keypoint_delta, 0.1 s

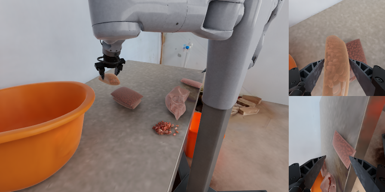R 416 418 1073, -86 47 19, 46 88 -10, 59. L -171 309 765, -23 91 33, 82 0 57, 62. Camera 486, 0 47 88, 100 0 0

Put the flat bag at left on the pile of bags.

R496510498496493504508512501 L500500500467500477533501523
